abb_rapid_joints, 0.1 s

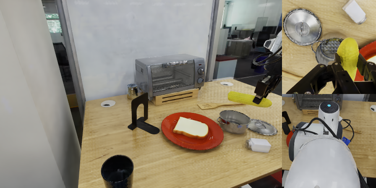R joints -23 -30 4 -163 7 143 -13, 357 -122 174, 15 -1 -99, 21 98 2, 33. Camera 306 533 433, 66 -63 -41, -70 -72 -3
MoveAbsJ [-23.0,-30.3,3.6,-163.5,7.1,143.0,-13.3], vmax, fine, tool0;
g_MoveTo 33.4;

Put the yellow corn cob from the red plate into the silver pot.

MoveAbsJ [-26.2,-13.3,6.7,-148.9,1.5,130.4,-8.4], vmax, fine, tool0;
g_MoveTo 0.0;
